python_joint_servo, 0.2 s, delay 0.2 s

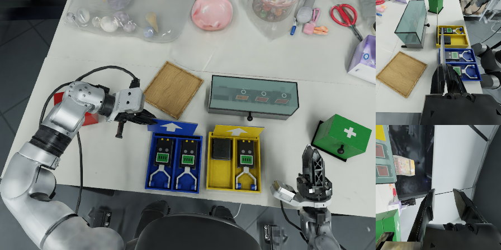R joints 13 -66 23 -20 -40 19 -62, 258 -224 185, 84 25 48, -52 7 85, 34. L joints -53 73 -42 12 -44 10 -73, 296 133 132, 5 -79 -60, -100 -7 1, 4. Camera 94 17 692, 34 5 -94, 15 -99 0
right.servo_j([0.223, -1.150, 0.396, -0.351, -0.702, 0.338, -1.074])
right.gripper.move(0.034)
left.servo_j([-0.931, 1.266, -0.728, 0.208, -0.776, 0.171, -1.277])
left.gripper.move(0.004)

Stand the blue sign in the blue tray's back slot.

right.gripper.move(0.035)
left.servo_j([-0.908, 1.251, -0.734, 0.206, -0.763, 0.149, -1.256])
left.gripper.move(0.000)
